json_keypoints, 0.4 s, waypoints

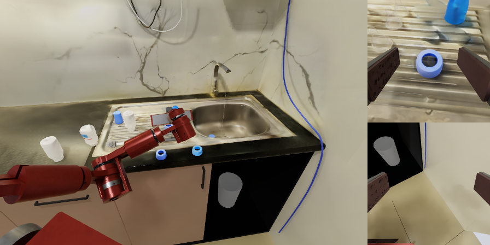R 415 -361 -113, 74 -2 -67, -1 -100 2, 94. L 718 367 61, 64 46 -61, 59 -81 1, 65. Base. Head 23 34. Camera 101 21 529, 76 33 -56, 39 -92 -1
{"right": {"points": [326.5, -358.4, -32.1, 415.6, -304.0, -114.3, 414.6, -418.0, -111.7]}, "left": {"points": [641.2, 311.8, 133.7, 743.3, 333.0, 60.8, 693.4, 401.6, 60.2]}, "base": [0.0, 0.0, 0.000], "head": [0.398, 0.598]}

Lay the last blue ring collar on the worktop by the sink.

{"right": {"points": [326.5, -358.3, -32.2, 415.6, -303.9, -114.4, 414.6, -417.8, -111.9]}, "left": {"points": [655.8, 318.5, 99.6, 758.3, 338.4, 26.7, 708.6, 408.0, 25.9]}}
